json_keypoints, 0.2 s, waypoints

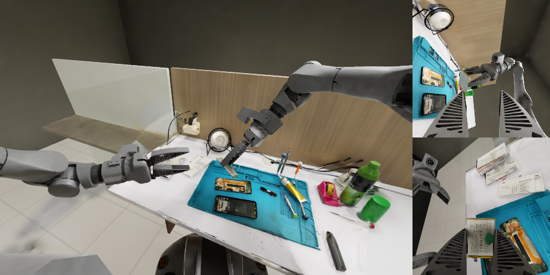R 254 -49 163, -19 63 -75, 73 -42 -54, 58. L 195 101 222, 26 -96 1, -18 -4 98, 75. Base. Camera -236 28 569, 86 1 -52, 1 -100 1
{"right": {"points": [276.4, -124.6, 253.2, 225.5, -32.0, 184.2, 282.6, -65.2, 142.0]}, "left": {"points": [163.4, 216.9, 220.7, 186.3, 99.1, 268.5, 203.4, 103.0, 174.7]}, "base": [0.0, 0.0, 0.000]}

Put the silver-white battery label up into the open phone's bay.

{"right": {"points": [280.6, -118.7, 248.4, 231.6, -38.5, 166.3, 285.7, -66.3, 135.3]}, "left": {"points": [164.2, 220.3, 216.0, 186.7, 100.8, 260.8, 204.7, 108.2, 165.2]}, "base": [-0.3, 0.1, 0.000]}
